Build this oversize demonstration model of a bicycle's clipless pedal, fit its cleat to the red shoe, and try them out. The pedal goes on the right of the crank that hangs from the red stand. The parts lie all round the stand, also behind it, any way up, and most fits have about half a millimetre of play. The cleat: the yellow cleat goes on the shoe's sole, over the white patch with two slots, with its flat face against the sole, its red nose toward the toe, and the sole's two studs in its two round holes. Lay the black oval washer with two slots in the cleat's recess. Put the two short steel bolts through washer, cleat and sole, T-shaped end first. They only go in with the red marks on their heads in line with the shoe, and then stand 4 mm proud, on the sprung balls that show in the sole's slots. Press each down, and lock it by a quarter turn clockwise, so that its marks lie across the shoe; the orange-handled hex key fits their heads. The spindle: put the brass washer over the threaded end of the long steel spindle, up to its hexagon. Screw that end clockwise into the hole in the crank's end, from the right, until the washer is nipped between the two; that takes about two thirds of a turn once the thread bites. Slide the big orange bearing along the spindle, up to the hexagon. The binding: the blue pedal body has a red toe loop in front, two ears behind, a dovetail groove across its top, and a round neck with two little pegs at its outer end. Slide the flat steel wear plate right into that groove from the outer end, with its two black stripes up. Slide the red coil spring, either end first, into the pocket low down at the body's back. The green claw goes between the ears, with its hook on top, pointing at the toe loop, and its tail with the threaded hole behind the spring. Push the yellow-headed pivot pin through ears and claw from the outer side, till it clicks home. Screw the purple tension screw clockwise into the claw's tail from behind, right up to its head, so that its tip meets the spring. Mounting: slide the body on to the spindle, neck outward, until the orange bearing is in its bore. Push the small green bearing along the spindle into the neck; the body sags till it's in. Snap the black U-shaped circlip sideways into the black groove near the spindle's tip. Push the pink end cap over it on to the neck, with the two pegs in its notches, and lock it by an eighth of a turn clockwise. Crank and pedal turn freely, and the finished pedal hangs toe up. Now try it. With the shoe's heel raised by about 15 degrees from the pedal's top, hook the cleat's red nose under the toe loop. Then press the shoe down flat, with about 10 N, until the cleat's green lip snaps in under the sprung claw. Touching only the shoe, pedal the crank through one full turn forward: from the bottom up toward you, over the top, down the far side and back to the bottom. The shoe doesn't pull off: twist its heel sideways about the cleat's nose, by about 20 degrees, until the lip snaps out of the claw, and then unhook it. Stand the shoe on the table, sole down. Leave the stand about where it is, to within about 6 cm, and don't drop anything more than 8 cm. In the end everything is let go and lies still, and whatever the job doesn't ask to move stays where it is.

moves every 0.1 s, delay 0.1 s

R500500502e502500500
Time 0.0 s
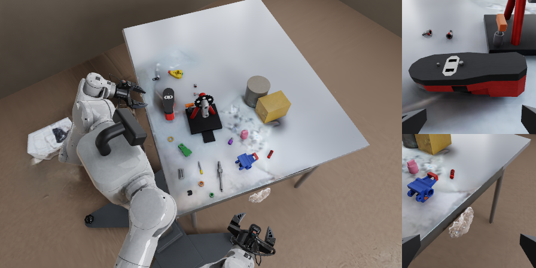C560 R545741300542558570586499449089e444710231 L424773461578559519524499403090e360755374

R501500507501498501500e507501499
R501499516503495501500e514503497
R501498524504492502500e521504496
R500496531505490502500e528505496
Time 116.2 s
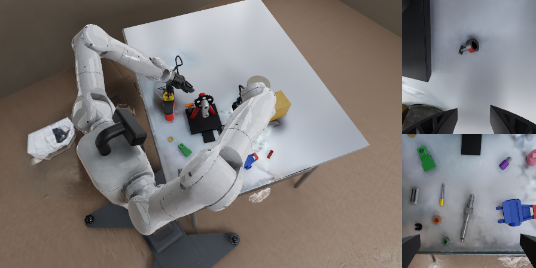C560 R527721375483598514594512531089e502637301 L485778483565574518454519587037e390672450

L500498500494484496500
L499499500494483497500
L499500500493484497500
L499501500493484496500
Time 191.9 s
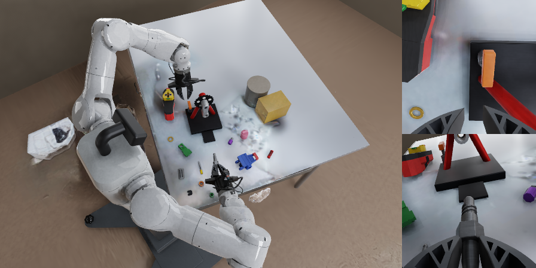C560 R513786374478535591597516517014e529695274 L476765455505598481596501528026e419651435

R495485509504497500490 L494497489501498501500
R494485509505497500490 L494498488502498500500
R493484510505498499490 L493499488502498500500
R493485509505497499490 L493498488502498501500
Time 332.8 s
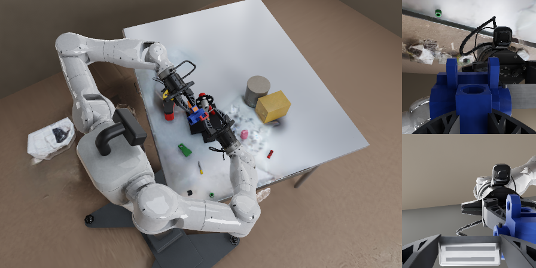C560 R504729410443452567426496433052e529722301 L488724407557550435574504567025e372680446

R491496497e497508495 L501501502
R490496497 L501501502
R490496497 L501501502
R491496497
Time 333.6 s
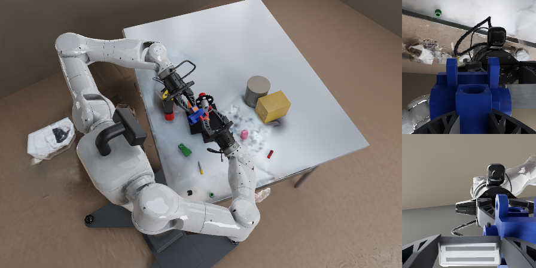C560 R502729409443452567426496433052e528723298 L488724407557550435574504568025e372680446

R491496497 L501501501
R490496497 L501501502
R490496496 L501501502
R489496496501497500490 L502501503
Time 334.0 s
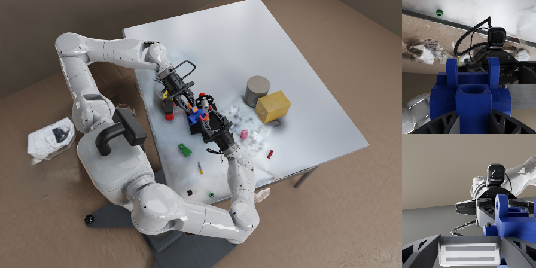C560 R502729408443452567425496434052e528725296 L488724407557550434574505567025e372680446

R489496496502497500490 L502501503
R488496496502497500490 L502502503
R500500500500500500490 L502502504
R500500500 L502501504
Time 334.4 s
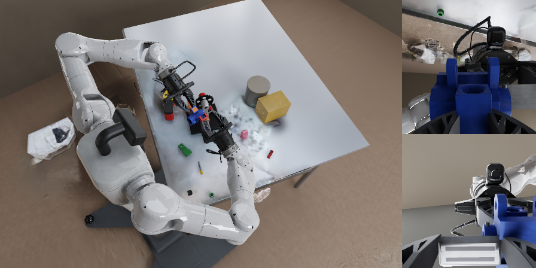C560 R502729407444452567425496434052e528725295 L488724406556549434574505567025e372680446

L502501504
R498499499 L502501504
R498499499 L502501504
R497499499 L502501504
R496499499501499500490 L502501504
R496499499 L502501503
R495499499502498500490 L501501503
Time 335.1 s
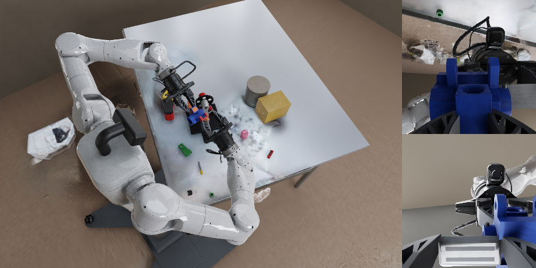C560 R502729408444452567425495434052e528725295 L488724407557550434574504567025e372680446

R496499499
R497499499
R497498498e497506496
R496498498e497507495
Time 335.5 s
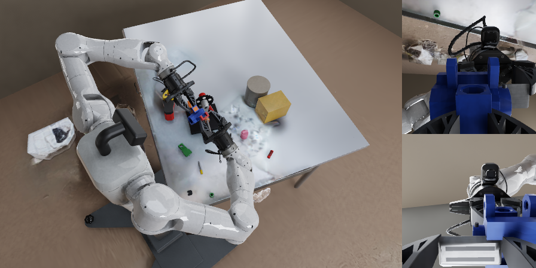C560 R500729407443451566426496433052e527726296 L489724407557550435573504568025e372680446

R497498498
R497498498
R497498498
R496498497
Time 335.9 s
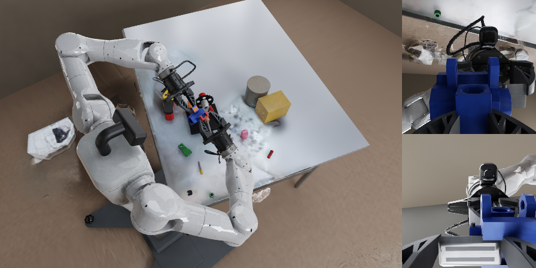C560 R500729406443451566426496433052e527727294 L489724407557550435573504568025e372680446

R495498497
R495498497
R495498497e497505496
R496498497e497506496
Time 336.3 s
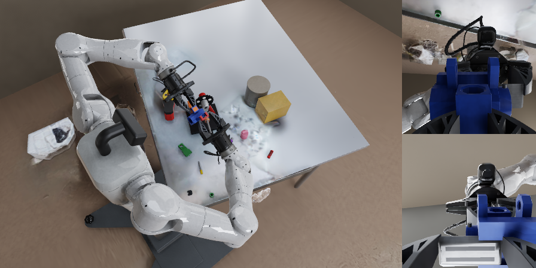C560 R499729406443451566426496433052e527727293 L488724407557550435573504568025e372680446

R497498498
R497498498
R496497497
R495497496
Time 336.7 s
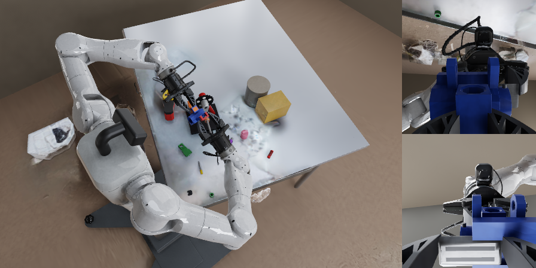C560 R498729405443451566426496433052e526728292 L488724407557550435573504568025e372680446

R495498496
R495498497
R496498498
R496498497e497505496
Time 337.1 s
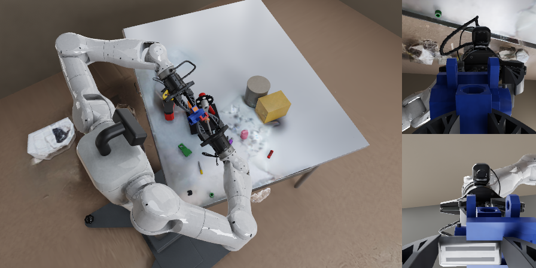C560 R497729404443451566426496433052e526728291 L488724407557550435574504568025e372680446

R495498497e496506495
R496497497
R497497497
R497497498
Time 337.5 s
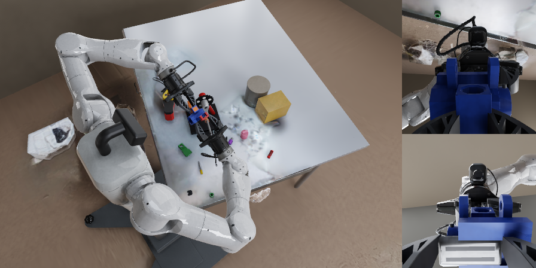C560 R496729403443451566426496433052e525730289 L488724407557550435573504568025e372680446

R496497497
R496498497
R495498497
R495498497
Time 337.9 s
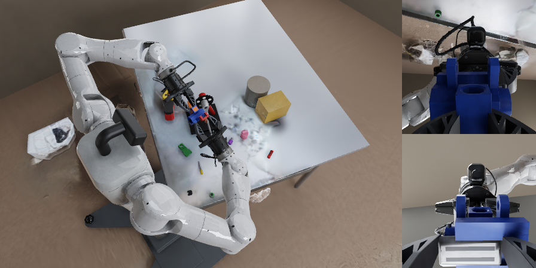C560 R496729402443451566426496433052e525729289 L488724407557550435574504568025e372680446

R495498496
R495498497
R496498497e497505496
R496498497e496505495
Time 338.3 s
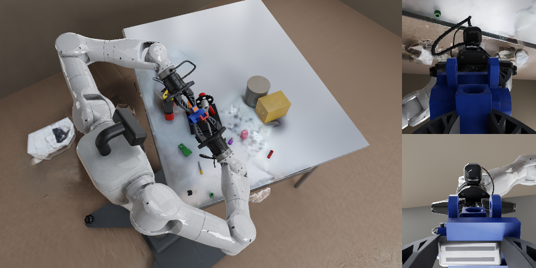C560 R494729401443451566426496433052e525729288 L488724407557550435573504568025e372680446

R496497497
R496497497
R496497497
R496498497
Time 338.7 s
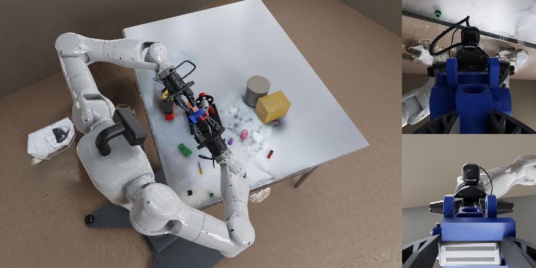C560 R494729401443451566426496433052e524730286 L488724407557550435573504568025e372680446

R496498497
R495498497
R496498497
R496498498
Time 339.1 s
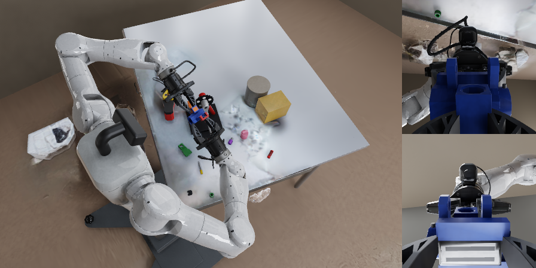C560 R493729400443451566426496433052e524730285 L488724407557550435573504568025e372680446

R496498497
R496497497e497505497
R496497497e497505497
R496497498
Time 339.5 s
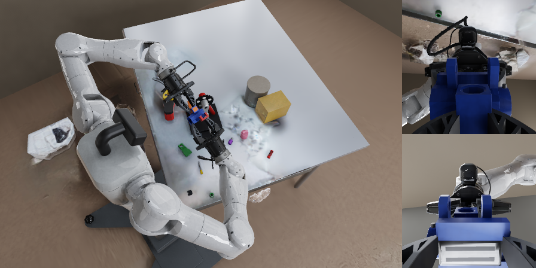C560 R493729400443452567425496434052e523731285 L488724407557550435574504567025e372680446

R496498498
R496498498 L501500502
R496498498 L501500502
R496498499 L501500502
R496498499 L501500502
R497498498 L501500502
R497498498501498500514 L501500502
R497498498501498500507 L501500502
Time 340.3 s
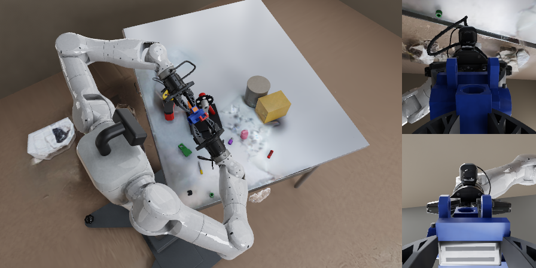C560 R493729400444451567425496434053e523731284 L488724407557550435574504567025e372680446

R497498499 L501500502
R498498500
R498498499
R498498499
R498498499
R497498499
R497498499
R498499499
R498499499
R498499499
R498499499
R498499499
R500501497
R503503494
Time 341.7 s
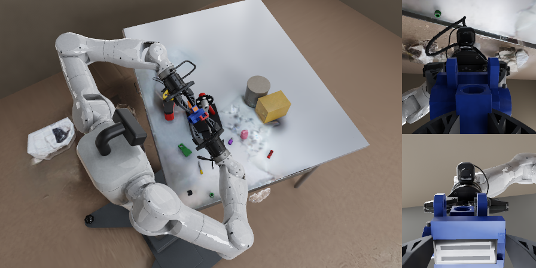C560 R492729399443451566426496433061e523732284 L488724407557550435573504568025e372680446

R505505492
R506507491
R509507493 L498500496
R509506494 L499500497
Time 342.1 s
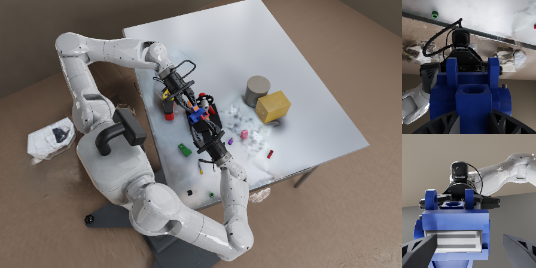C560 R493730396442451564427497431060e522732283 L489724408558550436573504568025e372680446

R508506495 L499500498
R506504497 L499500498
R506504498 L499499498
R506504497
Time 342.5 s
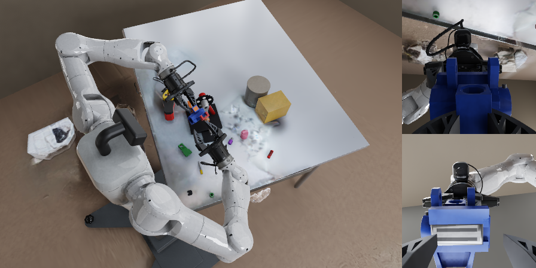C560 R495732394442451565427497432060e522732282 L489724408558550436573504568025e372680446

R506504496
R506504497 L499499498
R506504497 L499499498
R505503497
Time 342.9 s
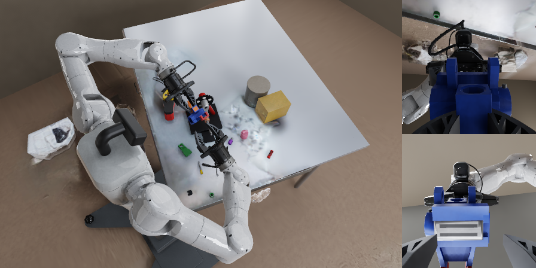C560 R497733393442451565427497432060e522732282 L489724408557550435573504568025e372680446

R505503498
R505503498e496504496
R504503498e496505496
R504503499
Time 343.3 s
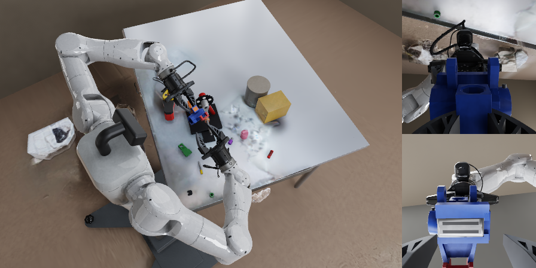C560 R498734391442450565427497432060e521732281 L489724407557550435573504568025e372680446

R504503499
R503502499
R503502499
R504502499
